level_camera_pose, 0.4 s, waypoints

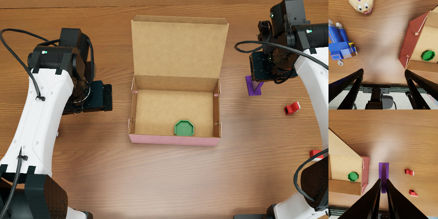R 254 696 359, -3 97 23, 100 1 8, 9. L -187 723 274, 2 100 2, 100 -2 9, 84. Camera 902, 0 94 35, 100 0 0
R564674340497597523600501508009 L453681318502600502600498509084

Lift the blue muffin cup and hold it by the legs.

R551673334500597525600500500000 L439678318499600508599500511085
